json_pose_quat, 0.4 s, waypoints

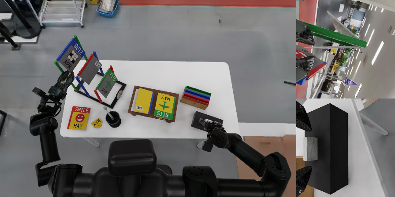R 381 -453 81, 48 -16 -86, 32 95 0, 72. L 601 398 287, 92 -39 8, -40 -86 31, 24. Camera 35 -48 1315, 37 -1 -93, 2 -100 2
{"right": {"position": [0.381, -0.453, 0.081], "rotation": [0.258, 0.156, 0.953, -0.040], "gripper": 0.072}, "left": {"position": [0.601, 0.398, 0.287], "rotation": [0.259, 0.677, -0.031, 0.688], "gripper": 0.024}}

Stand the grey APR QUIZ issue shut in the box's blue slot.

{"right": {"rotation": [0.257, 0.155, 0.953, -0.041]}, "left": {"position": [0.604, 0.393, 0.285], "rotation": [0.259, 0.678, -0.030, 0.688], "gripper": 0.000}}
